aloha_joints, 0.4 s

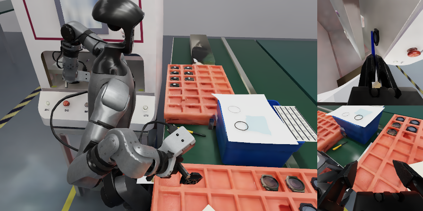R joints 21 -37 -71 -47 27 74 72, 168 -284 182, 76 31 -58, 34 -94 -5, 80. L joints 108 49 2 -16 -43 0 52, -247 404 121, -26 82 -51, -9 -55 -83, 5. Camera 33 -637 606, 14 82 -55, 99 -16 0
[1.882, 0.860, 0.030, -0.276, -0.750, -0.007, 0.908, 0.07, 0.363, -0.652, -1.235, -0.821, 0.466, 1.289, 1.258, 1.00]

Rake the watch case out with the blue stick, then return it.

[1.897, 0.814, -0.038, -0.322, -0.686, -0.008, 0.971, 0.00, 0.363, -0.652, -1.235, -0.821, 0.466, 1.289, 1.258, 1.00]
